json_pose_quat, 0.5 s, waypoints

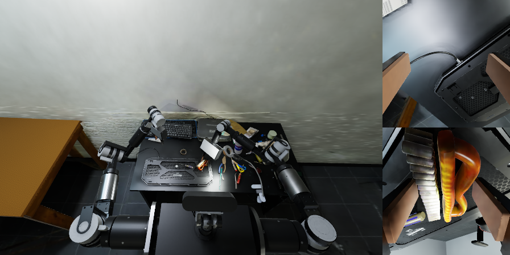R 469 -40 60, -36 30 -88, -71 -70 5, 44. L 570 277 161, 0 0 -100, -64 -76 0, 59. Camera -112 61 1129, 64 0 -77, 2 -100 2
{"right": {"position": [0.469, -0.040, 0.060], "rotation": [0.070, -0.894, 0.378, 0.230], "gripper": 0.044}, "left": {"position": [0.570, 0.277, 0.161], "rotation": [0.002, 0.939, -0.343, 0.001], "gripper": 0.059}}

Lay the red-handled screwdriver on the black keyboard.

{"right": {"position": [0.468, -0.040, 0.059], "rotation": [0.071, -0.893, 0.381, 0.230], "gripper": 0.058}, "left": {"position": [0.570, 0.276, 0.161], "gripper": 0.060}}
